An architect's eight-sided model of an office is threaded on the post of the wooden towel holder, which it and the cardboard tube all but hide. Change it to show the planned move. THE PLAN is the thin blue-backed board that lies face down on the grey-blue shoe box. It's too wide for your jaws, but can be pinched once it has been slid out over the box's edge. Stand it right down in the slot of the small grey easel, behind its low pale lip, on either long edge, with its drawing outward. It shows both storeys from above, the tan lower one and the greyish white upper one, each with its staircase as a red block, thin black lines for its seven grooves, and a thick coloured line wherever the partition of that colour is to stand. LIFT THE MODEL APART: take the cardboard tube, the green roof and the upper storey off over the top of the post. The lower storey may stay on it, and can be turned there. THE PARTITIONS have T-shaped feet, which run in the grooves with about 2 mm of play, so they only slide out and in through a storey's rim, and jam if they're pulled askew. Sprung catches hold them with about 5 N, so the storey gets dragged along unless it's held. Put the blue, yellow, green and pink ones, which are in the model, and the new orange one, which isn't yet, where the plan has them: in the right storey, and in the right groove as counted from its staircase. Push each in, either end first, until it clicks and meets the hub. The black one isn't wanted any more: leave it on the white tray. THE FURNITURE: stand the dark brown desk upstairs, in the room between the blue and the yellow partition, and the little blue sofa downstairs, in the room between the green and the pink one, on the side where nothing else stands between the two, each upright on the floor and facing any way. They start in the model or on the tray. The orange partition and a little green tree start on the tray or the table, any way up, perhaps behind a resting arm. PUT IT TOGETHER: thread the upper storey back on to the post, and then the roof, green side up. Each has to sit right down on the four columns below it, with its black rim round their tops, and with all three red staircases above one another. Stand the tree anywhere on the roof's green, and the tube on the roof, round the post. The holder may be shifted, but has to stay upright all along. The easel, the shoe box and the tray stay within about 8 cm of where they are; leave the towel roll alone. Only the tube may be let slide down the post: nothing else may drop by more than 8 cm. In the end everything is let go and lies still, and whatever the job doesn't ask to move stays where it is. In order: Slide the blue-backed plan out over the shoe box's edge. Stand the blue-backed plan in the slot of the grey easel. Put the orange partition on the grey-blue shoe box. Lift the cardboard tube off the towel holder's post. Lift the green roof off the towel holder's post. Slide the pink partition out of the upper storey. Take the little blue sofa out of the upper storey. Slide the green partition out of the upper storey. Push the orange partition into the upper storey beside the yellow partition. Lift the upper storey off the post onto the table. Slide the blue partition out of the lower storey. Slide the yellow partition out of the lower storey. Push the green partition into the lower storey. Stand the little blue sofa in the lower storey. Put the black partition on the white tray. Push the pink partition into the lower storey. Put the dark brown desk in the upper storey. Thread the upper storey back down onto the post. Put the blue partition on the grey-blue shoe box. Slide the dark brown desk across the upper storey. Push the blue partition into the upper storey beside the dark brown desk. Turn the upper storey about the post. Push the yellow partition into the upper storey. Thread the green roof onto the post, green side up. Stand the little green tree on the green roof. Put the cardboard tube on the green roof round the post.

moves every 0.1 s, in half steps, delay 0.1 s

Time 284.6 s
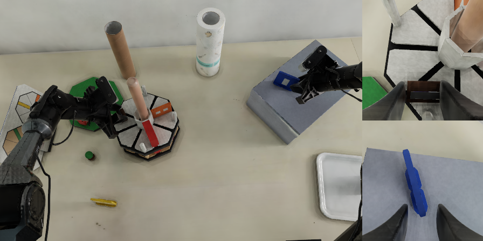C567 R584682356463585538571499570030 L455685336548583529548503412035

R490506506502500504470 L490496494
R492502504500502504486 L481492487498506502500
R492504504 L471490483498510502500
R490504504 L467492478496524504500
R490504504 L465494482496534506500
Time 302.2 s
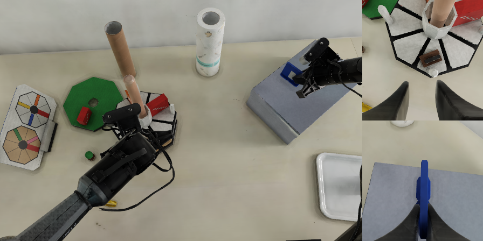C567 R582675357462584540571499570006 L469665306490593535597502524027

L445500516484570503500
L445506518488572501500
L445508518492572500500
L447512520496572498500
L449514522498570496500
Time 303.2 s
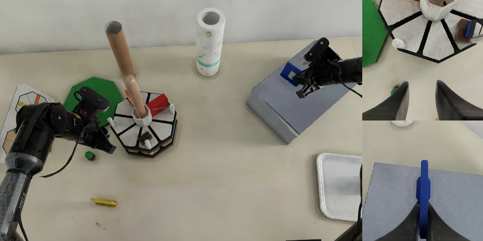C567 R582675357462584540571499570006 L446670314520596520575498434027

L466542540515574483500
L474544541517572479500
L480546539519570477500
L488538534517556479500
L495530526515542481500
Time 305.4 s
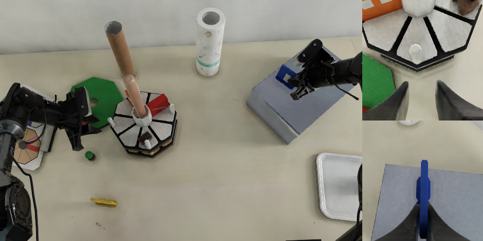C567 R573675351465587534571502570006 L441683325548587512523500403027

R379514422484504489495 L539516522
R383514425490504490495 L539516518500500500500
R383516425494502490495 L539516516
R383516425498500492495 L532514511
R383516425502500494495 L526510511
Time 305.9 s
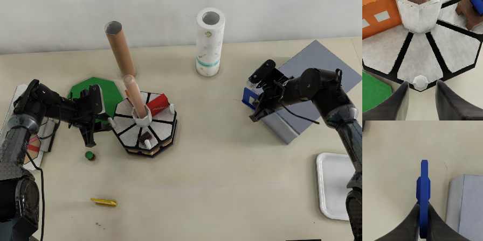C567 R546677334471592525571503571006 L448686328549587510521500402027

R383516427504498496495 L512504507500496500473
R383516429506498498495 L500500504500496500473
R381514428510496502495 L498498502500498500488
R381514428510496504495 L500500502500498500489
R381512432512494509495 L502500498500494500489
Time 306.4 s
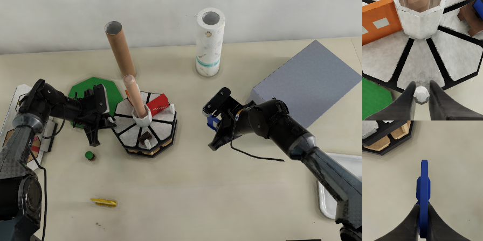C567 R520680318471592527568500573006 L450686328549587511521500402012

R383510435512494511495 L504502494500488500490
R408508448510494510495 L509504484500472500490
R432508463506496508495 L511506474500458500490
R461510486 L509506474500458500490
R478514501 L509504476500464502490
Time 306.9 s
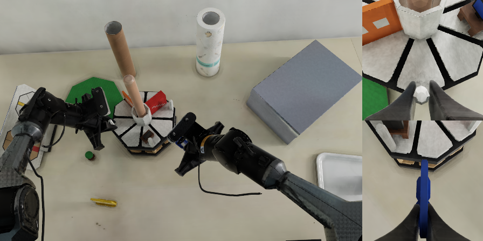C567 R502680306465589529565500576006 L450686326547586519538500408012

R479514515 L507504484500480502490
R475510525 L506504490498490502490
R475506525 L504504494
R479506519 L504504494
R487506513 L504504494
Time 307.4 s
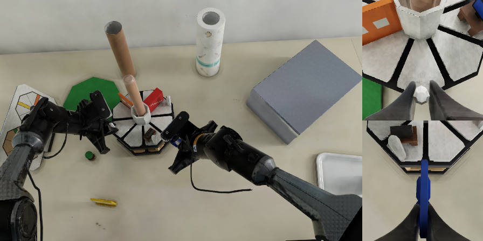C567 R499682309465589529565500576006 L451686324545586523546500411012

R492506508 L504504494
R496506506 L504504494
R496506506 L502504496
R496504506 L500504496
R496504506 L500504496
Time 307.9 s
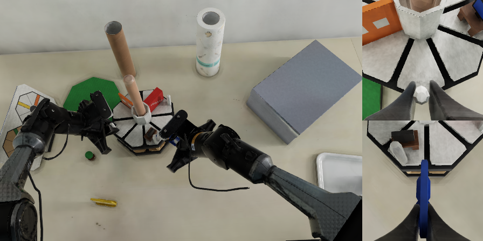C567 R498682310465589529565500576006 L451686324544587524547500412012

R496504504 L500504496
R496502504 L500502496
hold
hold
hold
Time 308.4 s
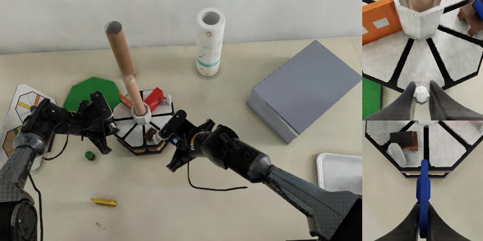C567 R498683310465589530565500576006 L451686324544587524547500412012

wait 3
R500500502502500500509
R498502506502498500500
R495506512
R495512516500494498500
R493514516
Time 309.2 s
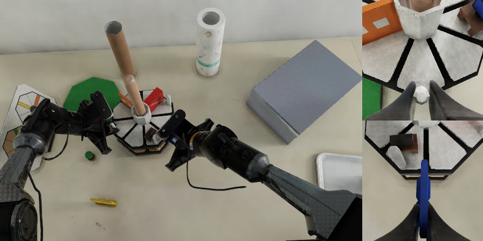C567 R497684311465589531564499577006 L451686324544587524547500412012

R493516516
R495512512
R498508510
R500504508
R500500506
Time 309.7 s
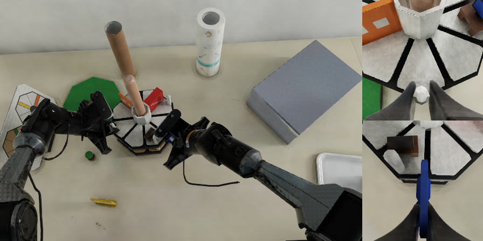C567 R495686313465589530562498578006 L451686324544587524547500412012

R502500504
R502498504
R504500504
R504500504
R504500502
hold
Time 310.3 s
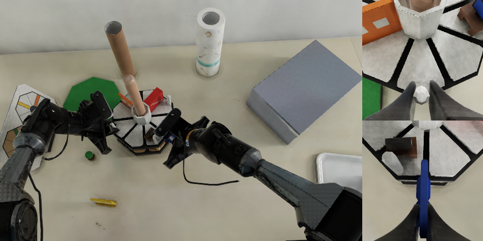C567 R495686314465589530563498578006 L451686324544587524547500412012

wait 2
R500502502
hold
R500504504
R500506504
R496504506
R492502508
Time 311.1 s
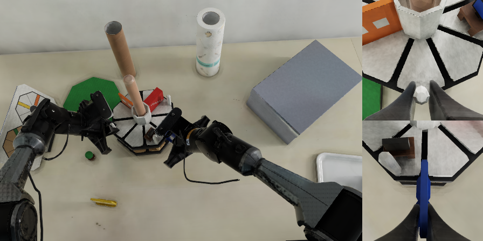C567 R495687314465589530563499578006 L451686324544587524547500412012

R485500511
R479500515
R473498519
R471498521
R465498526
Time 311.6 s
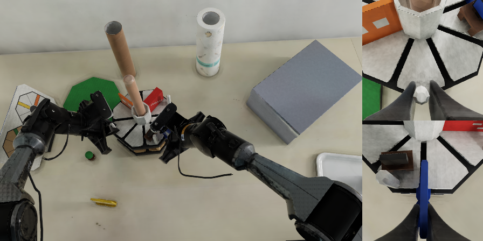C567 R492687317466590529562499578006 L451686324544587524548500412012

R454496534
R448496538506500504500 L504502498
R446496538506500506500 L508502496
R459496528506500504500 L506502496
R469496519 L506500498
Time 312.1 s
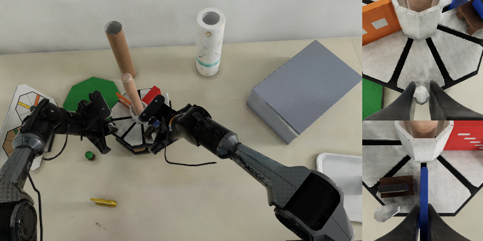C567 R484687324464589529562499579006 L451686324543587524548501412013

R486498509
R494498504
R496496502
R496496502
R496496502
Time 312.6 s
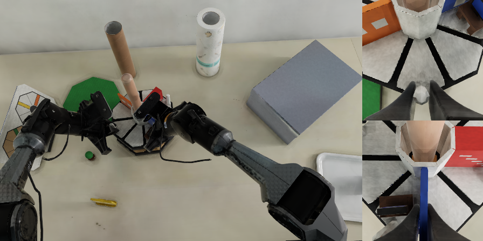C567 R482687325464589529562499578006 L451686324543587524547501412012

R496498502
R496498500
R496498502
R496498502
R498498502
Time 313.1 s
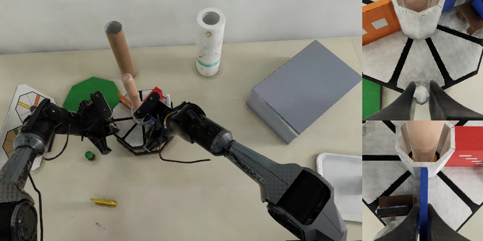C567 R482687325465589529562499578006 L451686324544587524547500412012

hold
hold
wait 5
R498498502500500500514
R498498502500500500511
R502502498498500498505
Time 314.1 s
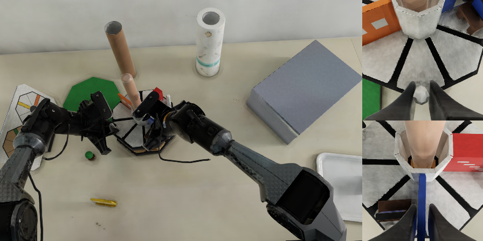C567 R481686326463587532562498578017 L451686324544587523545500411012

R508508490494500496500
R508510490494500496500
R508510490496500496500
R511498488
R515486487
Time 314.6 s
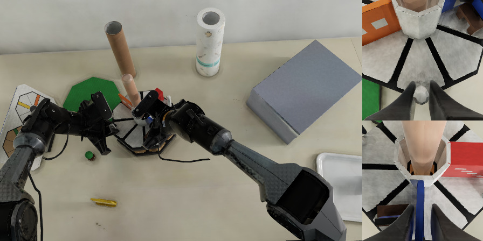C567 R481686326464588531562498578017 L451686324544587523545500411012

R527460479
R535432474
R556422493500508500500 L502500496502486500490
R575426515500514500500 L506502490502478500490
R599440559502524502500 L517502477500456498490
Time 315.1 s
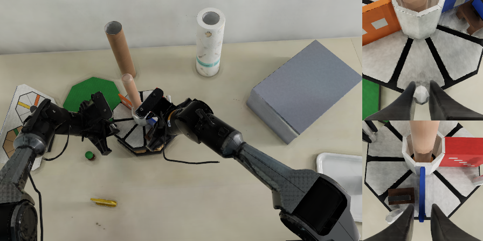C567 R490674325465588532565498576017 L452686323542587526552500415012

R612450591506532504500 L526502467500442498490
R619474602504536504500 L532502465500434498490
R620490600502536504500 L534502467500434498490
R597504572500528500500 L529500473502442498490
R574516547496520498500 L527500477502448498490
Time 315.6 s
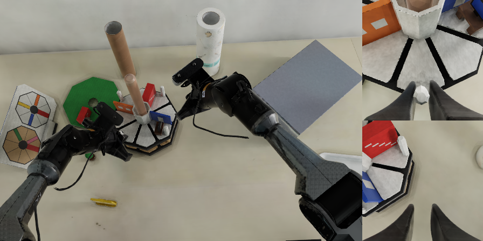C567 R512671342473588540580498560017 L459686317530586541581500441012

R539514524498510498500 L523498481502456498490
R518510509 L523500485500460498490
R508504502 L521498487500464498490
R506504502 L521498489500466498490
R506502502 L521500489500466498490
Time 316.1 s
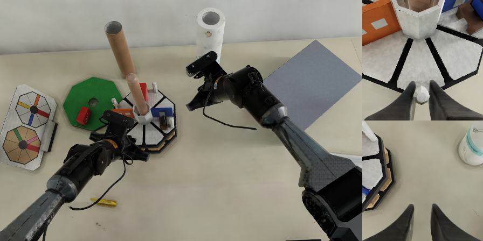C567 R515672345475588540582498557017 L464686314518586547594500466012

R506502502 L520500491500464498490
R506502502 L524500493500460498490
R506502500 L526500495500456498490
L534498502500448498490
L538498504500442498490
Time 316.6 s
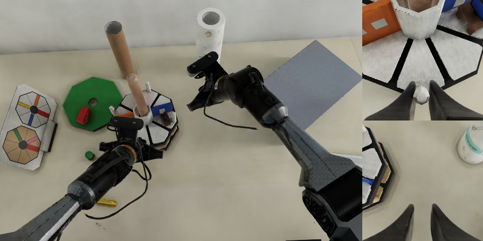C567 R516673345475589539583498556017 L470686312504587550600500493012

L544498510500434498490
L545498514502432496490
L537498514502442498490
L526498511502454498490
L514498511500474496515
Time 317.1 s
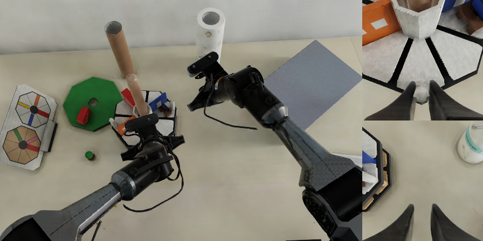C567 R516673345475588540583498556017 L479686314483586547594500534012

L506500508500488496515
L504498508500496496511
L506488510504498494500
L505484512504500494500
L507484512504500494500
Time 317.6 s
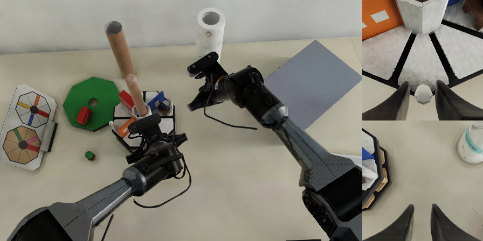C567 R516673345475588540583498556017 L479689313479587545592502539026

L510478502504500494500
L514476491504502496500
L515468469
L518460451502506498500
L494468452502524498500
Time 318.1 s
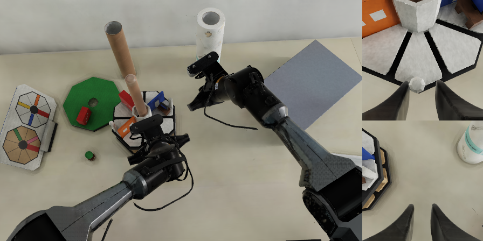C567 R516673345475588540583498556017 L482685310481586547593500538026

L468482458502540500500
L445494471502558500500
L435496487502568500500
L438496497504566500500
L448494502504562500500
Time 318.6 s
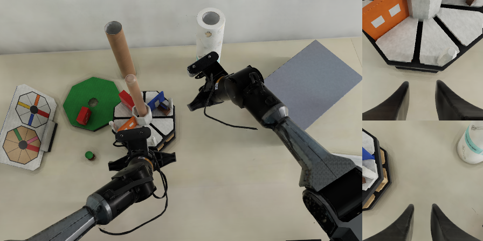C567 R516673345475588540583498556017 L470683304497587549600501504026

L460494506506552498500
L464494508506546498500
L469494511506540498500
L471492511506538498500
L471492513506534498500
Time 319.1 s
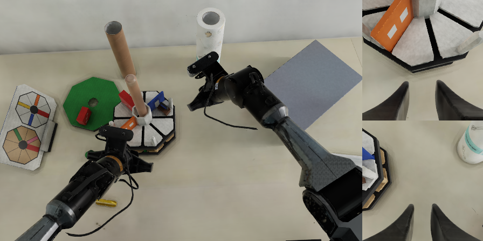C567 R516673345475588540583498556017 L462684304513588546596500473026

L471492513506534500500
L471492517508534500500
L469492517506536500500
L465494520504538500500
L463496524504542500500
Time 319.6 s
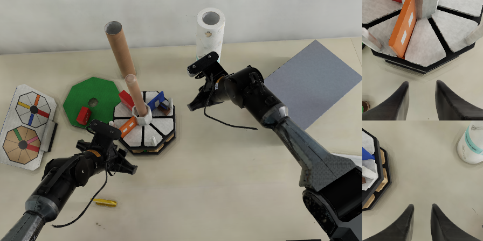C567 R516673345475588540583498556017 L455683307524587543587499452026

L460496534504552502500
L456496542504560502500
L454496552504570502500
L453496558504576500500
L464496548502564500500
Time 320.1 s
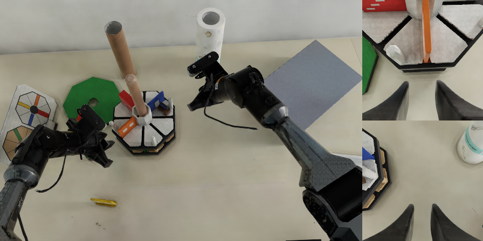C567 R516673345475588540583498556017 L446683317539587530560501420026

L474498537502550500500
L487498519500528500500
L494500506500516500500
L494502498500506500500
L494502498
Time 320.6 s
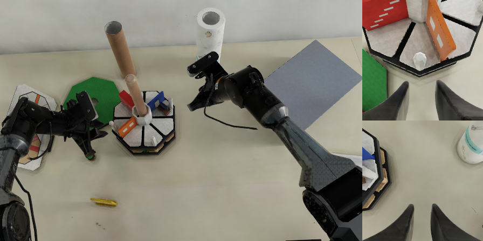C567 R516673345475588540583498556017 L443682322546586522542500409026

L494502500
L496502500
hold
hold
hold
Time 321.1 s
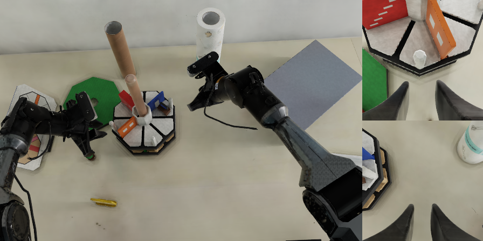C567 R516673345475588540583498556017 L443683322546586522542501409026

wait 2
R485506485498496498500
R471510469498490496500
R445520433498482492500 L506502504500502502500
R418528404496474490500 L512502509500504502500
R403532383496470492500 L521508515
R401532377498468496500 L533512518498504502500
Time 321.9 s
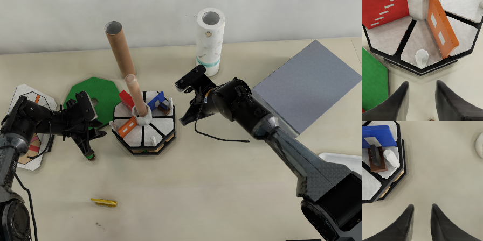C567 R506677332475590535575495566017 L443683323546587521540501409026

R404532375498468500500 L539516520
R405534378498470502500 L539516522
R403534379500470504500 L531514519
R401536379500470506500 L525510517
R399538381500470510500 L512502511504498500474
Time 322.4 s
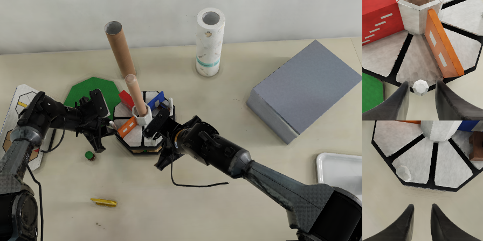C567 R487684307467590528558496581017 L450687325546587518538499408026

R397540383500472510500 L502496506504498500474
R393548387500472510500 L500494506502498500488
R391556387500472510500 L500496504502498500489
R393558391501472512500 L502496504502498500489
R391552397501472512500 L502498504
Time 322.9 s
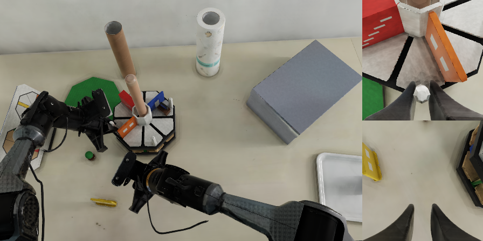C567 R466692284455587521540498592017 L450687325545587518538499408012

R408538420501478512500 L504498504
R427528439502484510500 L504500504
R458516464502492506500 L502498504
R477508481 L502498504
R486506491 L502498504
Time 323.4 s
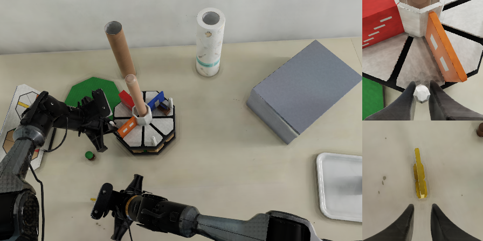C567 R454698272449584517530499595017 L450687325545587518538499408012

R488504493 L502498504
R490504496 L502498504
R492506496 L502500504
R494504496
R494504496
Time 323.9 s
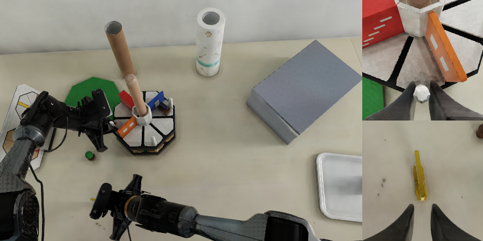C567 R453698273449584517530499595017 L450687325545587518538499408012

R496500496
hold
hold
hold
hold
